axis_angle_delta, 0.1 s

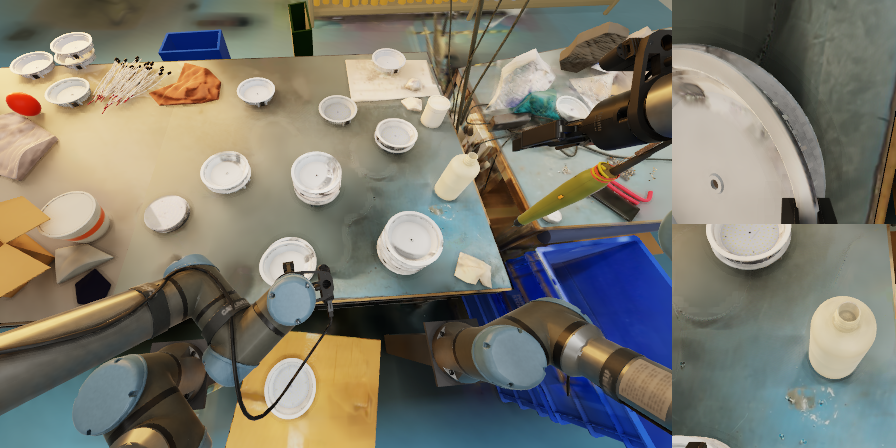R 372 -436 426, 48 3 -87, 3 -100 -2, 87. L 199 78 82, 24 11 -96, -96 -10 -26, 10. Camera 67 -12 766, 42 -7 -91, -7 -100 4

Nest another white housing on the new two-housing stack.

left position: 0.0 0.0 0.0; gripper: 0.0
